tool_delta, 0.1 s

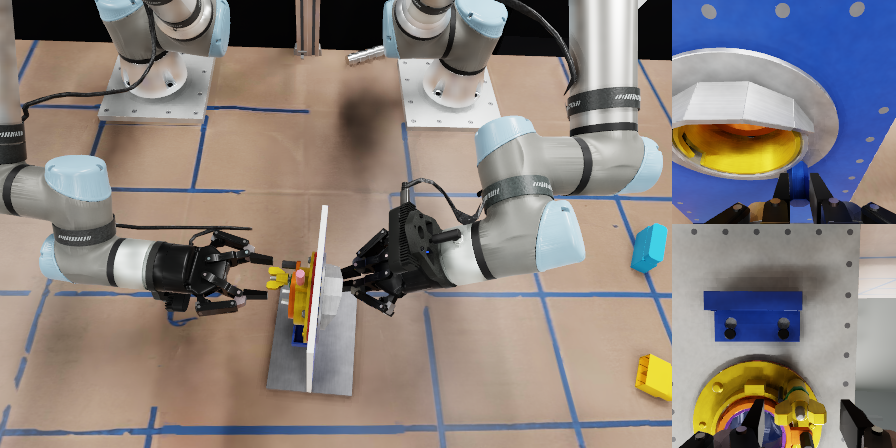R -72 636 259, 100 4 -7, 7 0 100, 53. L 47 620 251, -77 63 5, 7 1 100, 16. Camera 814, 5 87 49, 100 -6 0

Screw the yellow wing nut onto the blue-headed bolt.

R500500499501494500499 L500500500500500500485
